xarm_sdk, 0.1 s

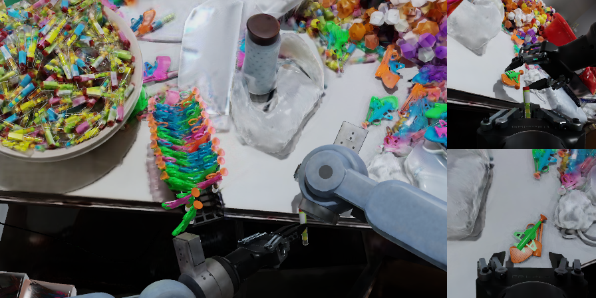R 597 -123 29, 37 -9 -92, -36 -93 -5, 72. L 505 -76 53, 64 -69 -33, -32 -63 71, 10. Camera 112 24 1093, 46 4 -89, 9 -100 0
right.set_servo_cartesian([597.1, -122.6, 28.8, -176.8, -22.4, -22.1])
right.set_gripper_position(590)
left.set_servo_cartesian([505.0, -76.4, 52.6, 114.9, -38.7, 26.6])
left.set_gripper_position(82)

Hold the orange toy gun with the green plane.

right.set_servo_cartesian([599.9, -121.6, 14.8, -176.6, -21.9, -22.2])
right.set_gripper_position(589)
left.set_servo_cartesian([505.2, -76.4, 52.5, 114.9, -38.7, 26.6])
left.set_gripper_position(0)
